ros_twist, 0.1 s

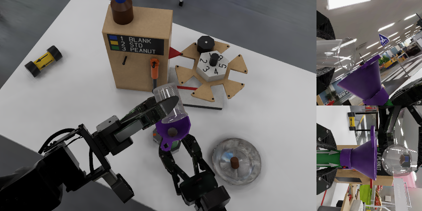R 399 77 133, 64 77 -3, 77 -64 2, 32. L 428 94 279, 86 -51 10, 36 44 -83, 49. Camera 158 -4 826, 39 19 -90, 43 -90 0

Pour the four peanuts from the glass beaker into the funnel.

right_twist: {linear: {x: 0.000, y: 0.000, z: 0.000}, angular: {x: 0.00, y: 0.00, z: 0.00}}
right_gripper: {position: 0.020}
left_twist: {linear: {x: 0.022, y: 0.029, z: -0.023}, angular: {x: -0.54, y: 0.50, z: 0.01}}
left_gripper: {position: 0.038}
